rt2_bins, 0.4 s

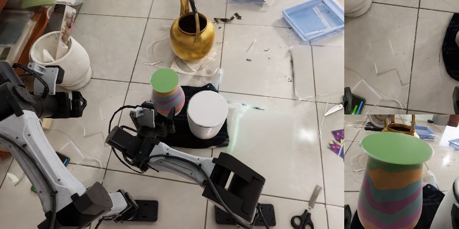R 318 90 192, 94 -27 -21, -24 -96 14, 97. L 277 340 313, 51 -2 -86, 0 -100 2, 98. Camera 0 -11 861, 40 8 -91, 3 -100 -7

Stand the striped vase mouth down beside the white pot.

0 111 134 161 130 128 127 0 128 128 128 128 128 128 0
